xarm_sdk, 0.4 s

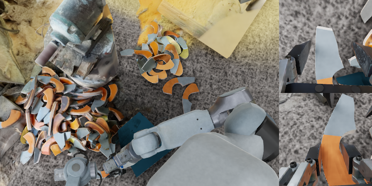R 244 129 122, 17 62 -76, 97 -26 0, 30. L 296 184 123, 4 4 -100, 78 -63 1, 63. Camera 118 53 1448, 20 -20 -96, -71 -70 0
right.set_servo_cartesian([243.7, 129.3, 122.0, -179.9, -40.2, 75.0])
right.set_gripper_position(254)
left.set_servo_cartesian([295.9, 183.9, 122.6, 179.7, -3.3, 50.9])
left.set_gripper_position(529)

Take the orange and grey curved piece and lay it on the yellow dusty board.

right.set_servo_cartesian([245.3, 125.9, 122.3, -180.0, -40.2, 75.0])
right.set_gripper_position(0)
left.set_servo_cartesian([294.0, 183.2, 132.2, 179.6, -2.3, 51.0])
left.set_gripper_position(543)
